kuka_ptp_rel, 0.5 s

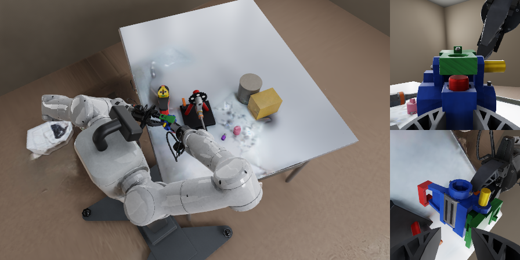R joints 37 -59 -53 -131 -26 -1 -3, 285 83 200, 7 77 -63, -48 58 66, 29. L joints -43 38 85 -104 -52 -41 -53, 264 187 135, 52 -85 12, -85 -53 -4, 25. Camera -6 -449 1199, 30 41 -86, 81 -59 0

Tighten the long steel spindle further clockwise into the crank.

R: PTP_REL {A1 -5.62, A2 3.20, A3 -4.83, A4 1.66, A5 -9.84, A6 8.60, A7 -5.42}
R: GRIP(29.7)
L: GRIP(0.0)
